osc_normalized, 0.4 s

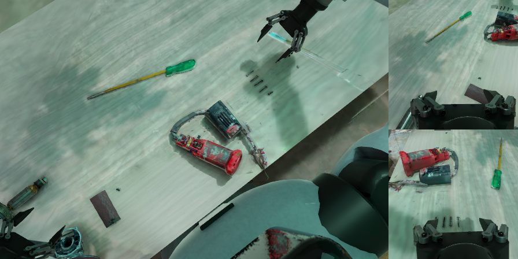R 366 -412 110, -1 67 -74, 100 1 -1, 81. L 329 314 169, 30 -60 -74, -90 -44 0, 89. Camera 143 17 1011, 18 -13 -98, -60 -80 0

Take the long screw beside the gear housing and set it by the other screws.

[0.004, -0.092, 0.153, -0.001, 0.002, 0.001, -1.00, 0.000, 0.000, 0.000, 0.000, 0.000, 0.000, -0.99]
